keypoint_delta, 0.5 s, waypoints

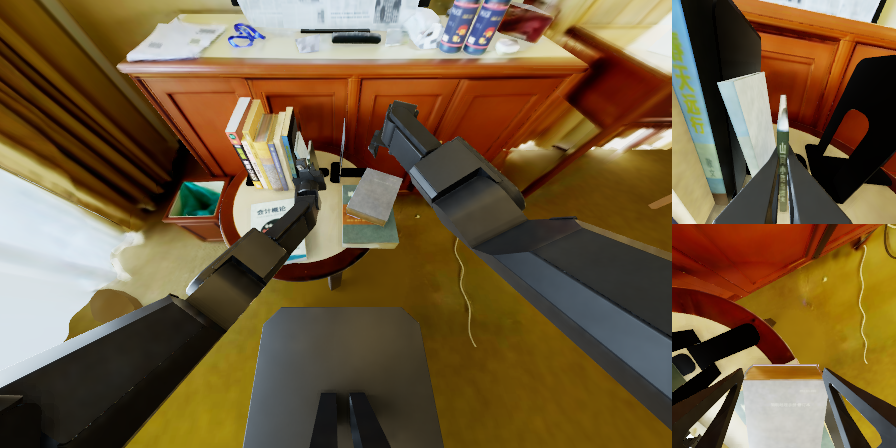R 184 446 512, 8 98 19, 91 0 -41, 89. L -83 476 507, 0 1 100, 99 -14 0, 6. Base. Camera 565, 1 87 49, 100 -1 0

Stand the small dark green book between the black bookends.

R500500500495500501503500498 L499498503493501500505499499 B500500500
